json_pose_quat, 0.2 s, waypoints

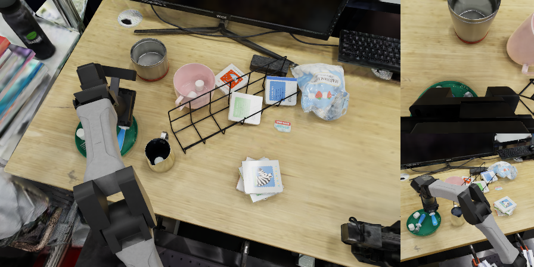R 447 301 33, 49 4 -87, 8 -100 0, 22. Camera 151 -7 753, 40 11 -91, 26 -97 0
{"arm": {"position": [0.447, 0.301, 0.033], "rotation": [0.009, -0.967, -0.038, -0.252], "gripper": 0.022}}

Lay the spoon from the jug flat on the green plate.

{"arm": {"position": [0.444, 0.304, 0.021], "rotation": [0.006, -0.969, -0.038, -0.244], "gripper": 0.016}}
